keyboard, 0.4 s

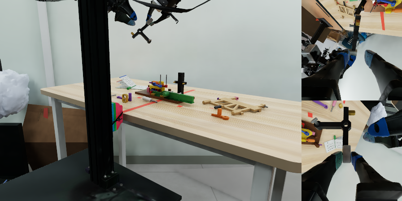R -6 -94 928, -64 70 33, -70 -70 12, 15. L -68 -98 918, 77 64 -9, -28 45 85, 30. Camera 230, 0 25 97, 100 0 0

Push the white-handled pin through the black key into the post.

R> d26 r12 s6 e4 x15 L> d3 f9 s4 k12 q7 l8
